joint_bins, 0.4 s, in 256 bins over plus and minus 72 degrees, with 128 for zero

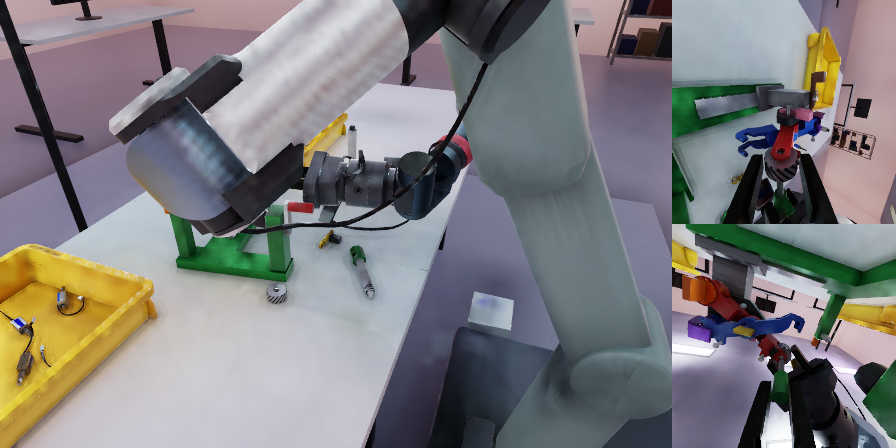R joints -13 -13 60 -90 -76 -57 4, 303 11 154, 98 19 0, -19 95 -26, 16. L joints -53 56 -51 -101 85 35 41, 376 28 158, 20 -74 -65, 10 -64 76, 36. Camera -87 676 538, 33 -77 -54, -92 -39 -1

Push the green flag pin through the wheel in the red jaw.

127 128 128 129 129 127 129 0 128 128 128 128 128 128 128 0
